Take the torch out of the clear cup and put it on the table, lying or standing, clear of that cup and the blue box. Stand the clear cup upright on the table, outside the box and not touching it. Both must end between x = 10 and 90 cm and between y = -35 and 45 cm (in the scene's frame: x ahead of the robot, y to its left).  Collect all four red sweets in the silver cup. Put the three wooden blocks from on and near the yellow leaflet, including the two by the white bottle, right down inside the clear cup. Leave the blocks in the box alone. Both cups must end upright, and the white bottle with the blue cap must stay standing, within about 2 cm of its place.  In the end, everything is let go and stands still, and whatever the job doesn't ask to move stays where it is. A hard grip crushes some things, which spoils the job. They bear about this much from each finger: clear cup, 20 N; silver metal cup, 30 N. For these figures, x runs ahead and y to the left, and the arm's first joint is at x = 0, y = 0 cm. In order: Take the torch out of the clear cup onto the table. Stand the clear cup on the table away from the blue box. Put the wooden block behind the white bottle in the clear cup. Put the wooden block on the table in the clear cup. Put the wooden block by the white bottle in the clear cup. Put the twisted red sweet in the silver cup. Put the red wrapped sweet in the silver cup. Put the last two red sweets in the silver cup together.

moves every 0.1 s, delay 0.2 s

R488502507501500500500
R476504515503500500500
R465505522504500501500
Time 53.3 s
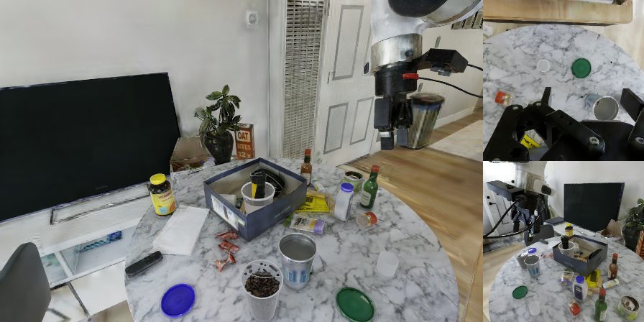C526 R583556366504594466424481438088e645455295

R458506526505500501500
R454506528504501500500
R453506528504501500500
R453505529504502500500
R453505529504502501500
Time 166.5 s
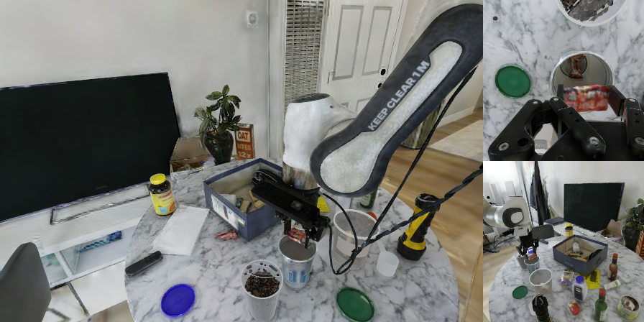C526 R532611359500600500433500574059e604465316

hold
R498505500
R496512500
R496517500
R496521500
R497521499
R498519498
R498513498
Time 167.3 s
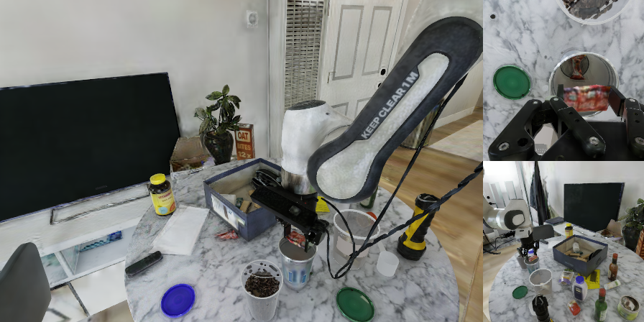C526 R532615359501600499433501574059e602467317

R497507498
R496502498500501502514
R495500498500501502505
R495500498500501502505
R496500498
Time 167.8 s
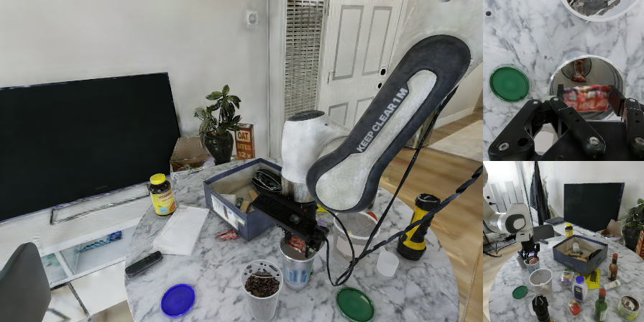C526 R532619360502600500433502574062e599468318

R498501497
R499501497
R500501498
hold
hold
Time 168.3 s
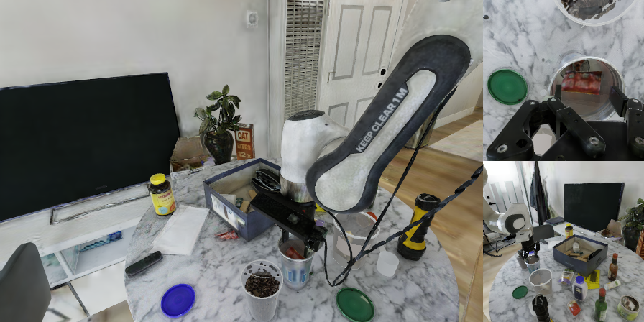C526 R531619359500600500434500575064e599468318

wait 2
R500483501
R498466502
R488463509501502499500
R479465515501505497500
R472475522502507496500
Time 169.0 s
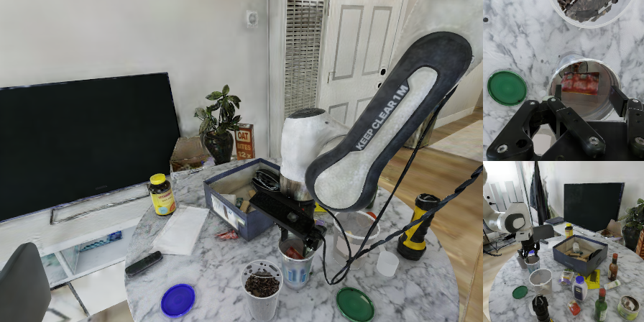C526 R530617360499600500434499575064e599468318

R468486527502508494500
R466495530502507493500
R465501533503507493500
R463504535503506493500
R462505535503506493500
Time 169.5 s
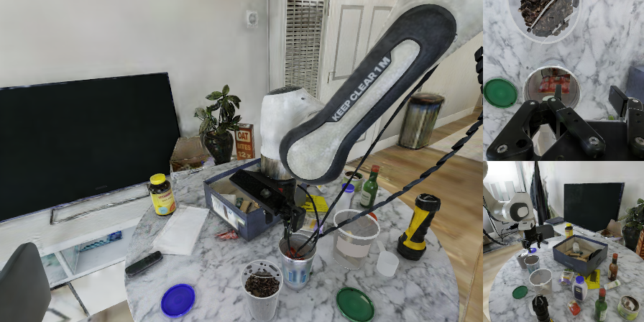C526 R519608366500600500441500581064e598469318

R462504535503506493500
R461502535503506492500
R461502535504507492500
R460502536504507493500
R460504536504507493500
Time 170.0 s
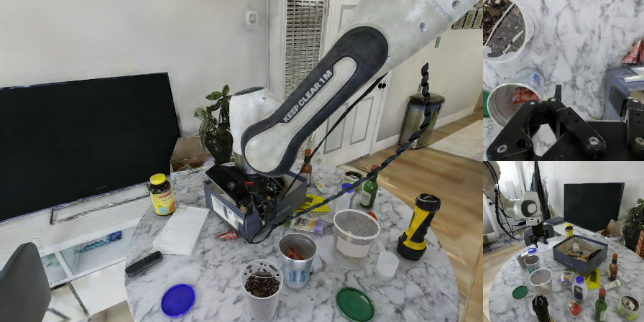C526 R505609376503600501448501585064e588478322

R461506536504507493500
R462509536504508492500
R461512536504508493500
R463514534504507493500
R467515531504507494500
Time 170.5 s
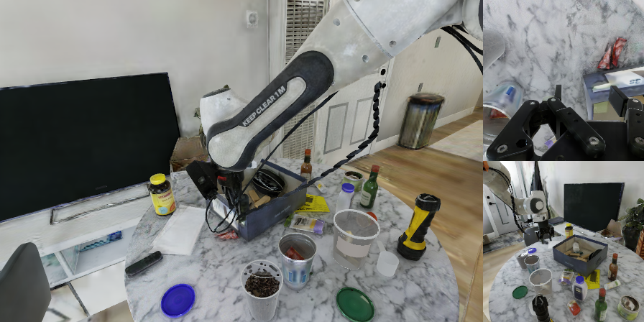C526 R492611386508600503456501590064e578491327

R472514528503506495500
R481509522502504496500
R485506520502504496500
R488503518501504496500
R489502517501504497500
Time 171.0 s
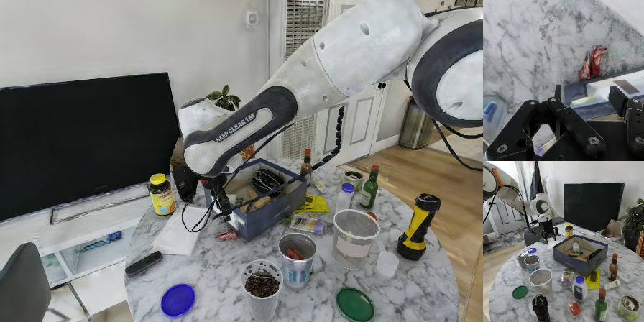C526 R482617393512599505462500592064e570508330

R490502515501503497500
R491502514501503497500
R492502513501503498500
R492502513501503498500
R494501512501503498500
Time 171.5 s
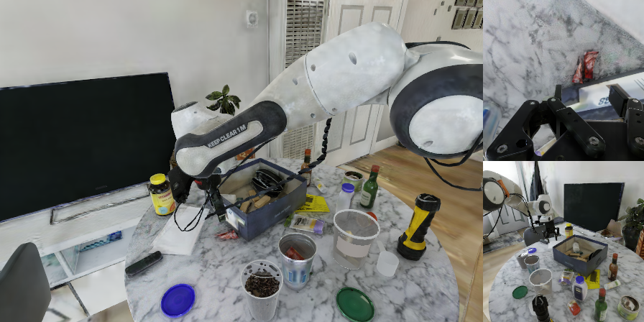C526 R478619396514599505464501593064e567518333

R496499511501503498500
R498498509
R500497508
R502496507
R503495506
